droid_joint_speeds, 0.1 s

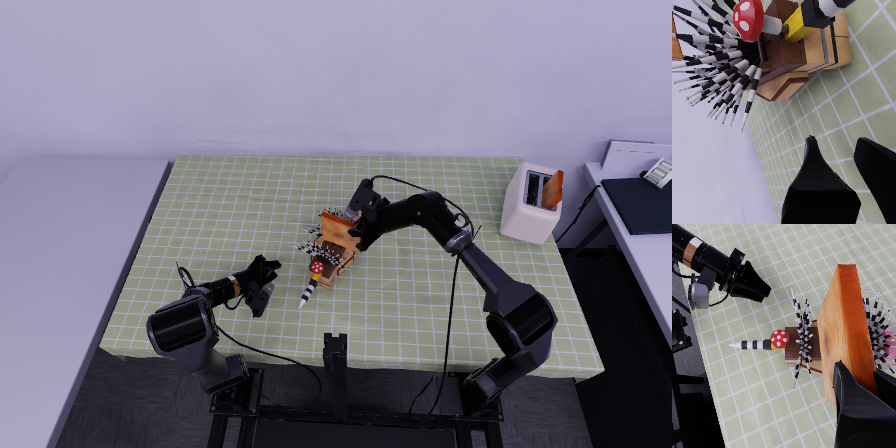R joints 34 91 -91 25 59 -38, 303 6 278, 26 60 -76, 92 -40 0, 10. L joints 25 84 -21 90 -57 53, 283 226 99, 61 -62 -50, -35 35 -87, 31. Camera -195 18 1016, 57 4 -82, 3 -100 -2

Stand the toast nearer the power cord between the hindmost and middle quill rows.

[0.11, 0.21, 0.02, -0.01, -0.26, 0.01, 1.00, 0.00, 0.00, 0.00, 0.00, 0.00, 0.00, 0.68]
